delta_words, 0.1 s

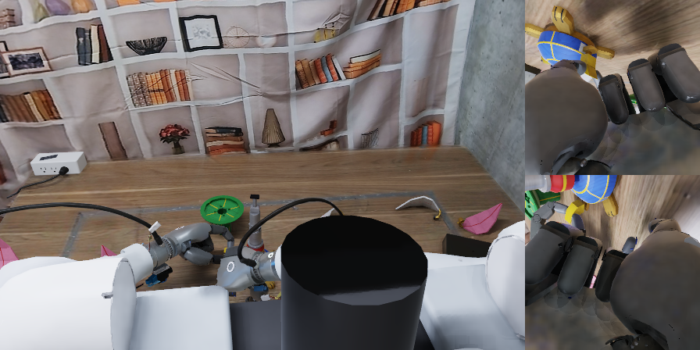R -47 770 595, 12 93 34, 89 5 -45, 24, tips -31 -155 226, -28 -185 226, -7 -148 128, 12 -151 122, 32 -151 116. L -77 757 718, 71 70 2, 0 -3 100, 13, tips -37 157 227, -38 178 228, -12 147 136, 10 150 133, 29 151 125. Camera 813, 0 59 81, 100 0 0

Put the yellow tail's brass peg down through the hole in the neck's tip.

R right 0 tipaway 0 open 2t500499500i500501500 L down 6 tipaway 0 close 13t500500500i500500500
